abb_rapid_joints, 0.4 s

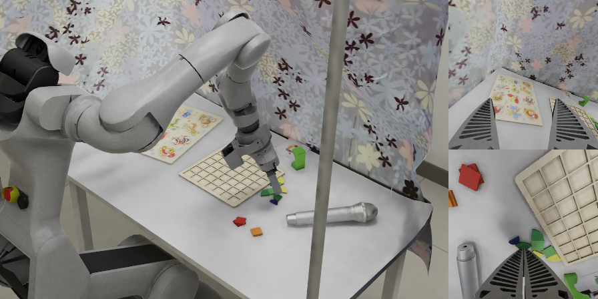R joints 49 -12 -154 -104 18 -18 36, 557 -182 27, 31 -19 -93, 53 85 0, 0. L joints 140 -18 -9 -167 -16 31 -10, 360 267 171, 93 2 -36, 14 -94 31, 119. Camera -683 -1147 1235, 60 57 -57, 69 -73 0
T_ROB_R: MoveAbsJ [49.5,-12.1,-153.7,-104.4,18.5,-17.8,35.7], vmax, fine, tool0;
T_ROB_R: g_MoveTo 0.0;
T_ROB_L: MoveAbsJ [140.2,-18.5,-9.0,-166.9,-16.4,30.7,-10.2], vmax, fine, tool0;
T_ROB_L: g_MoveTo 119.0;

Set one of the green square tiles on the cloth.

T_ROB_R: MoveAbsJ [48.6,-12.0,-154.0,-103.9,18.2,-18.5,35.2], vmax, fine, tool0;
